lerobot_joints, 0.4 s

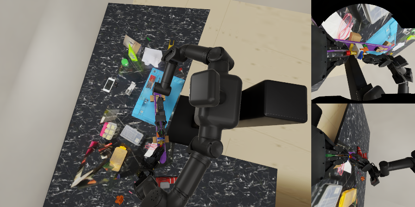R joints 131 -154 -81 -96 -37 -8 22, 204 220 127, -27 93 -26, 96 28 0, 8. L joints 66 116 0 -94 76 -11 -63, 182 307 94, -35 -79 -51, -66 -18 73, 24. Camera 245 211 1259, 4 -19 -98, -98 -21 0
{"right_j1.pos": 130.8, "right_j2.pos": -153.8, "right_j3.pos": -80.6, "right_j4.pos": -95.7, "right_j5.pos": -37.4, "right_j6.pos": -8.3, "right_j7.pos": 21.5, "right_grip.pos": 7, "left_j1.pos": 66.1, "left_j2.pos": 115.9, "left_j3.pos": 0.4, "left_j4.pos": -93.8, "left_j5.pos": 75.8, "left_j6.pos": -10.9, "left_j7.pos": -63.4, "left_grip.pos": 22}

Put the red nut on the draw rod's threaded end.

{"right_j1.pos": 130.8, "right_j2.pos": -153.8, "right_j3.pos": -80.6, "right_j4.pos": -95.7, "right_j5.pos": -37.4, "right_j6.pos": -8.3, "right_j7.pos": 21.5, "right_grip.pos": 0, "left_j1.pos": 50.5, "left_j2.pos": 110.6, "left_j3.pos": -11.7, "left_j4.pos": -102.2, "left_j5.pos": 66.7, "left_j6.pos": -13.2, "left_j7.pos": -52.6, "left_grip.pos": 12}
